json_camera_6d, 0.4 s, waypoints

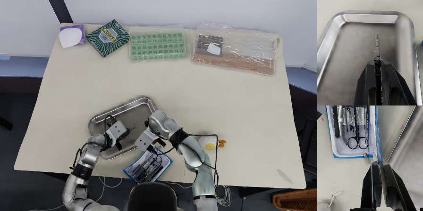R -23 147 1018, -13 58 81, -75 -59 30, 2. L -127 107 1055, 64 -20 74, 56 78 -27, 8. Camera 1072, 0 -41 -91
{"right": {"position": [-0.023, 0.147, 1.018], "rotation": [-0.652, 0.560, -0.511, -0.746, -0.594, 0.301], "gripper": 0.002}, "left": {"position": [-0.127, 0.107, 1.055], "rotation": [0.524, -0.592, -0.612, 0.565, 0.779, -0.271], "gripper": 0.008}}

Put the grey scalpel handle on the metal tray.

{"right": {"position": [-0.024, 0.147, 1.018], "rotation": [-0.652, 0.561, -0.510, -0.746, -0.595, 0.300], "gripper": 0.000}, "left": {"position": [-0.147, 0.094, 1.085], "rotation": [0.512, -0.640, -0.573, 0.617, 0.738, -0.272], "gripper": 0.000}}
